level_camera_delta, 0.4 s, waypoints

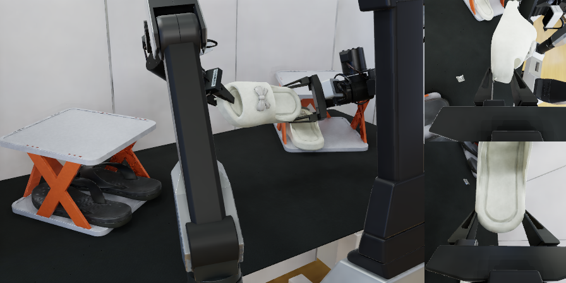R 183 360 1111, -98 21 -3, -19 -86 48, 78. L 24 318 1006, 68 59 42, 72 -43 -55, 33. Camera 553, 0 38 93, 100 1 0

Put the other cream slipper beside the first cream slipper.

R501499500500500499459 L500500500500500500536
